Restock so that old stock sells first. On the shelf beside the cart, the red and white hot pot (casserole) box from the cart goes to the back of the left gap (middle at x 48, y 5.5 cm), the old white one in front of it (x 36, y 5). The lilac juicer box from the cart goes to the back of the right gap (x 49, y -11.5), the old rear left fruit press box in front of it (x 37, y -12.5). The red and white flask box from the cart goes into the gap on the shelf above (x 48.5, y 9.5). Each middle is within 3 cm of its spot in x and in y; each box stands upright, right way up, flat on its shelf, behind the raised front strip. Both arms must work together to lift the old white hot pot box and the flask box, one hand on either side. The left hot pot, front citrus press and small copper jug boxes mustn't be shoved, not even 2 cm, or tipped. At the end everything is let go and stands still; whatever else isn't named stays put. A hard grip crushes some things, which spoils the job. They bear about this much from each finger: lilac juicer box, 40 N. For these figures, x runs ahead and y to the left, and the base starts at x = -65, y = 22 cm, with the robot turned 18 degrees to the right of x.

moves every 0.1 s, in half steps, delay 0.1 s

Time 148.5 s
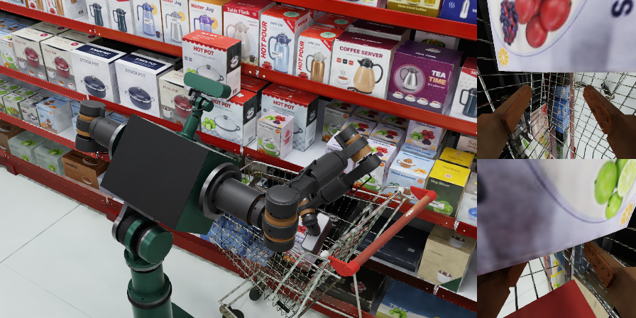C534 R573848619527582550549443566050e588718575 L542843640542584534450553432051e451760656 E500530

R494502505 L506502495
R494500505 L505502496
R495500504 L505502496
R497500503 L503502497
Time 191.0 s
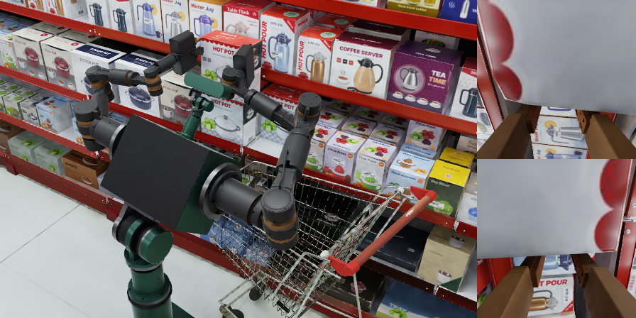C534 R511696714533489594494401490023e546702596 L461696744562491578504600508026e356728728 E500530

R506500485 L525500480
R512500483502496499500 L528500477502504499500
R514498483 L528500477
R513500484 L528500477
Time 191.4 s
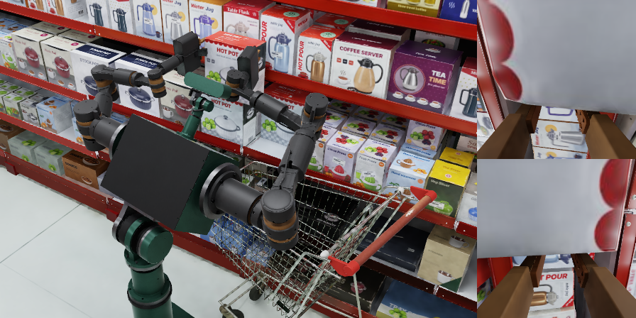C534 R515696711532488594494401490023e551702594 L465696742562491578504600509026e362727729 E500530

R513500484 L528500474
R513498481 L528500474
R513498481 L528500477
R502498490 L519498485
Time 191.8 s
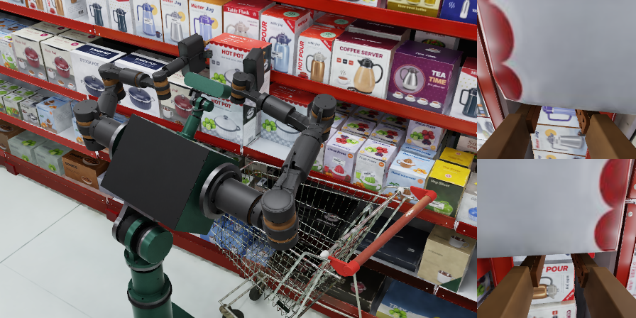C534 R520696707532488594494401490023e556701592 L470696738562491578504600509026e369726729 E500530

R502500490 L519498482
R508500485 L522500479
R513498484502498499500 L526500476
R513500484 L529500476
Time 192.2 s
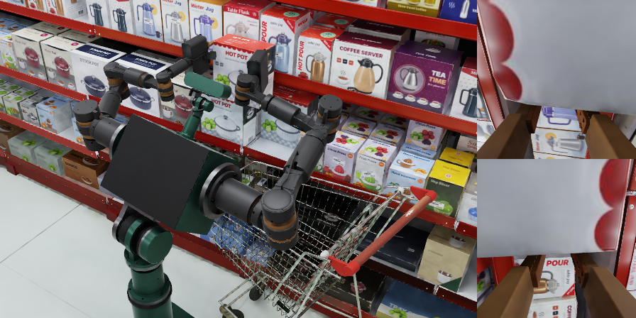C534 R523696705532488594494401489023e561701590 L473696735562491578504600509026e374724729 E500530

R512500483 L529500476502502499500
R513498481 L526500476
R514498483 L526500476
R513500484 L528500477
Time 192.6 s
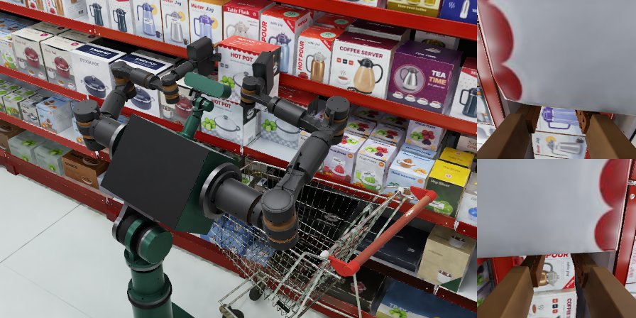C534 R527696702533488594493401489023e565700587 L477697732562490578504599509026e380723729 E500530

R513500484 L528500477
R512500483 L526500476
R512500483 L528498474
R513498484502498499500 L528500477
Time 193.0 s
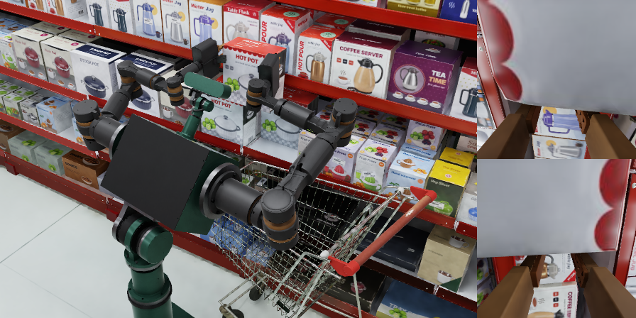C534 R533697698533488594493401489023e570700584 L483697729562490578504599509026e388722727 E500530

R514498483 L526500476
R512500483 L526500476
R513500484 L528500477502502499500
R513500484 L528500477
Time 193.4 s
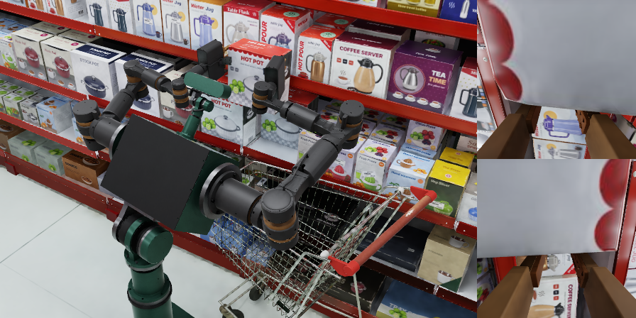C534 R538697694533487593493401489023e575700580 L488697725562490578504599510026e394721726 E500530

R514498483 L526500476
R512498483 L526500476
R512500483502496499500 L526500476
R513500484 L526500476
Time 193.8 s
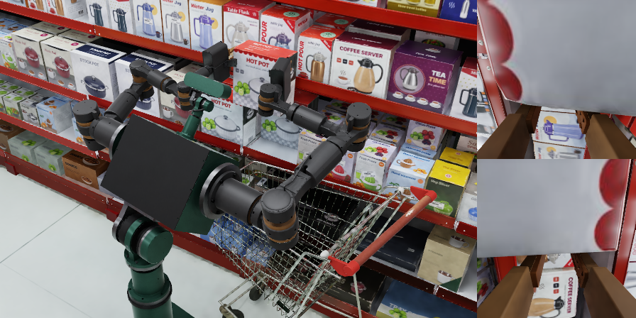C534 R542697691533487594493401489023e579699577 L492697722562489578505599510026e399720724 E500530

R514500483 L526500476
R514500483 L526500476
R513500484 L526500476
R504500492 L517500483
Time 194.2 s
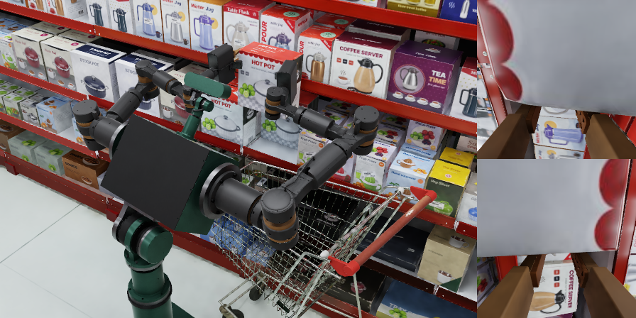C534 R547698687532486594493401488023e584700572 L497697718562489578505599510026e406719721 E500530

R498502494 L513504487
R498508491 L514508486502502499500
R498518494 L511518488
R493524498 L508526491
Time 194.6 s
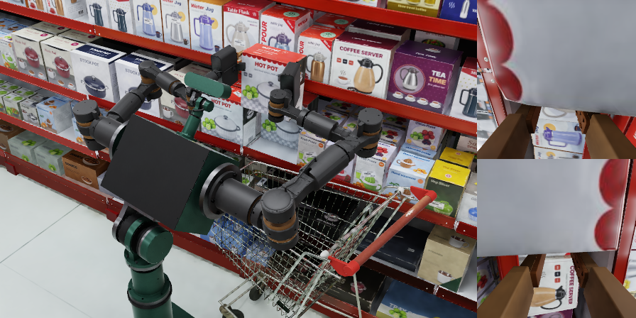C534 R550699685533486594492401488023e586700570 L500699716562488578505599511026e409719720 E500530

R492524499 L505526491
R490524500 L504524492
R490526500 L503526495
R489528499 L503528495
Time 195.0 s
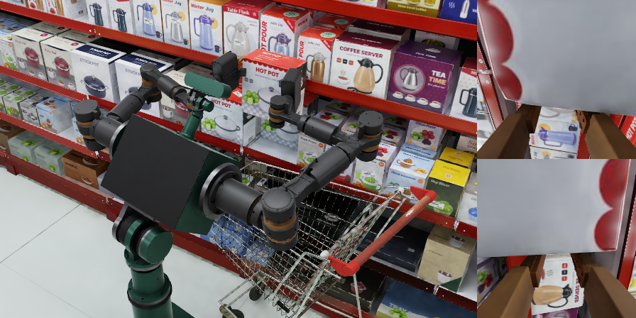C534 R550705685533486593493401488023e587703570 L501704716562488578505599511026e409722720 E500530

R487528500 L502530493
R488528502 L502528493
R488528502 L503528495
R487528500 L502528496
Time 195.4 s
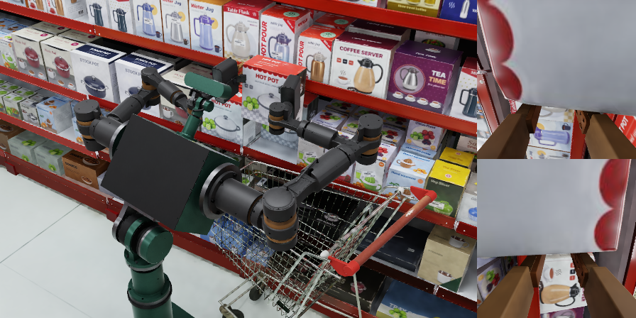C534 R550711685533487594493401488023e587707571 L501710716562488578505599511026e409726720 E500530

R487526500 L502526496
R487526500 L503526495
R490528500 L502526493
R490528500 L502528493
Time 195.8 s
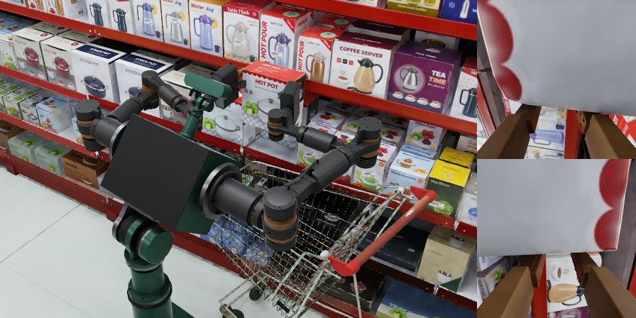C534 R550717684533487594493401488023e587711572 L500716716562488578505599511026e409730720 E500530

R488528502 L503528495
R488528502 L503528495
R487528500 L502528496
R489526499 L503528495
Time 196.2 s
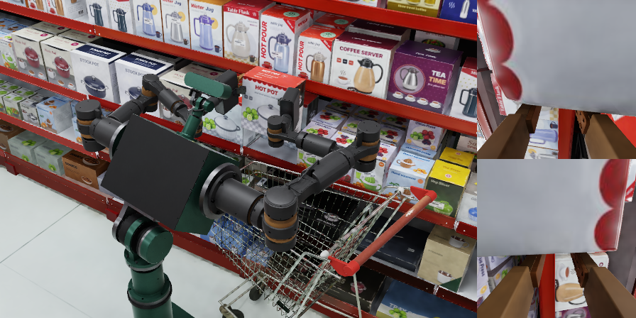C534 R550723684533487594493401488023e588715573 L500722716562488578505599511026e409733720 E500530

R488526502 L502526493
R490526500 L503526495
R493526501 L505526496
R491526502 L506528495
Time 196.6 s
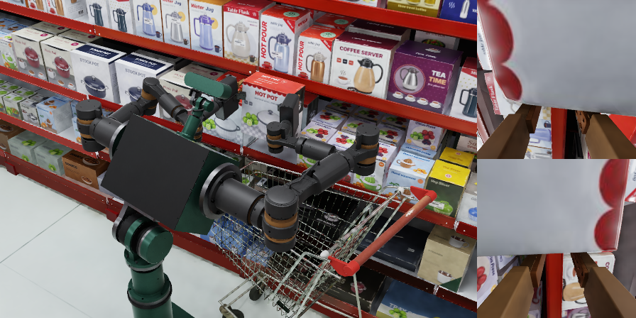C534 R550729684532487594493401488023e588718573 L501728716562488578505599511026e408737720 E500530

R491528502 L506528495
R493528501 L506528495
R493528501 L505528493
R491528502 L505526493
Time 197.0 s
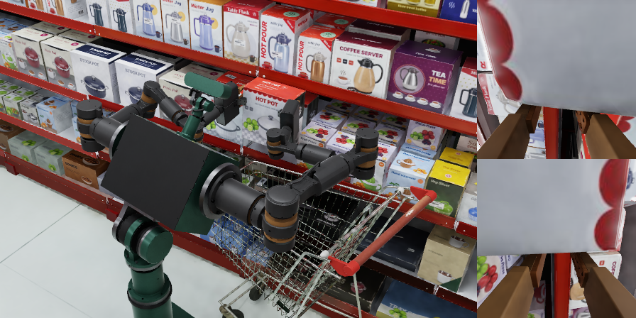C534 R551735684532487594493401488023e588722574 L501734716562488578505599512026e408740720 E500530

R491526502 L506526495
R494526502 L507526496
R495526504 L509526498
R495526504 L509526498
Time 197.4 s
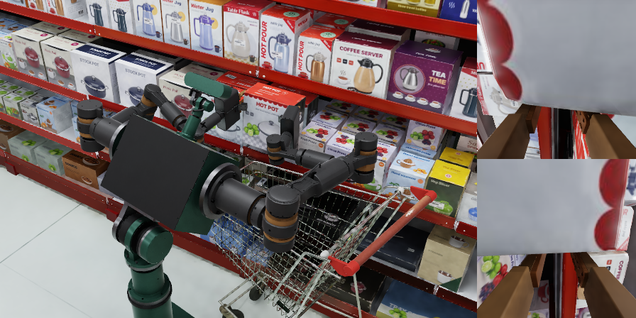C534 R552741685532487594493401488023e588726574 L502740716562488578505599512026e408744719 E500530

R494516502 L506516495
R495512509 L508512501
R500512516 L515512508
R504512520 L517512514
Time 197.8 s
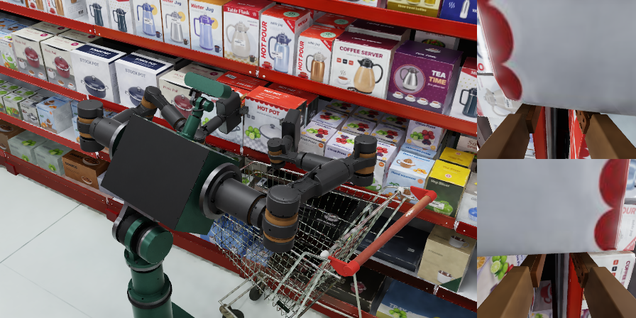C534 R553744686532487594493401488023e588729574 L503744717562488577505599512026e408746719 E500530

R504508523 L518506516
R503506526 L518504516
R505506525 L518506516
R504506523 L518506516
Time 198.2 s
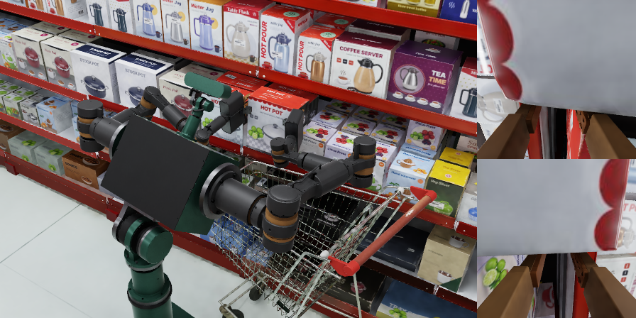C534 R556747691533487594493401488023e587730574 L507746722562488578505599511026e407746719 E500530

R498510517 L513508510
R493514511 L507512502
R490520503 L505520496
R488524502 L503526495
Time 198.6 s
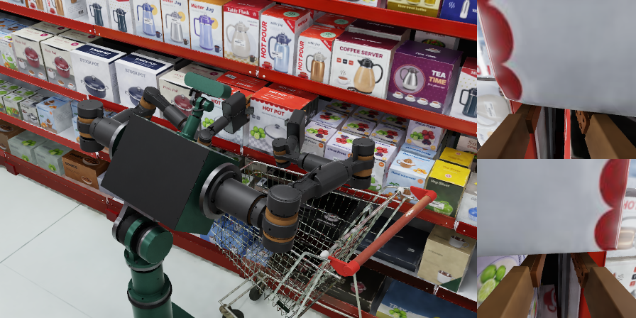C534 R558749693533486594493401488023e587732575 L508749725562488578505599512026e407747719 E500530

R488528502 L503528495
R488528502 L504526492
R488522502 L504520492
R488512502 L503512495
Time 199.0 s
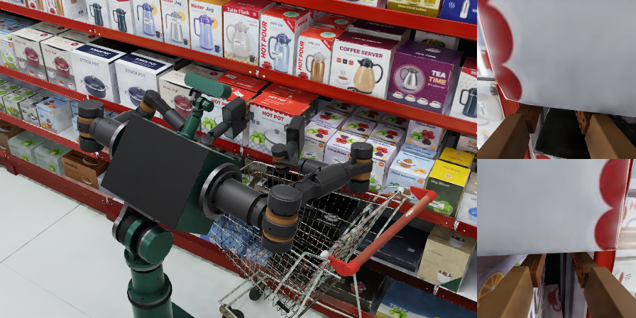C534 R558755693532486594493401488023e586736575 L508754725562488578505599512026e407750718 E500530

R488506502 L503506495
R488506502 L504506492
R490508500 L504506492
R488504502 L503502495
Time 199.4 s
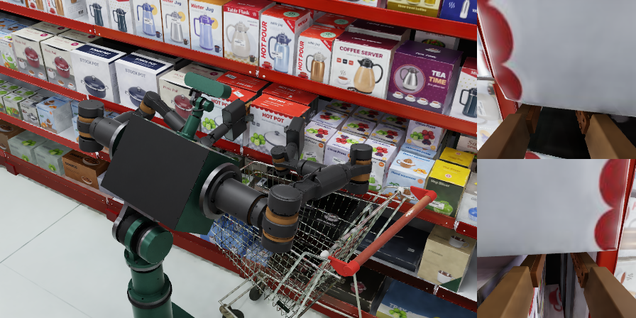C534 R558757693532486594492401488023e586737575 L508756725562488578505599512026e407751718 E500530

R488500502 L503500495
R498500494 L496500498
R508500488 L485500504
R511500485 L485498507
